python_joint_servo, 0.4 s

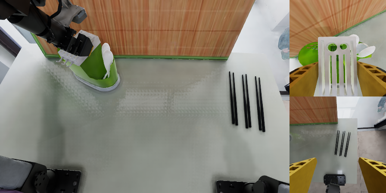R joints -13 78 97 -83 -7 -11, 277 -351 312, 45 2 -89, 0 -100 -3, 93. L joints -5 99 88 -55 9 17, 406 244 190, 39 -19 -90, -42 -91 1, 76. Camera 61 -4 543, 43 5 -90, 6 -100 -3
right.servo_j([-0.224, 1.354, 1.690, -1.454, -0.120, -0.184])
right.gripper.move(0.093)
left.servo_j([-0.094, 1.725, 1.543, -0.959, 0.158, 0.305])
left.gripper.move(0.076)

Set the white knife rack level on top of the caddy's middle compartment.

left.servo_j([-0.092, 1.701, 1.544, -0.932, 0.151, 0.301])
left.gripper.move(0.055)
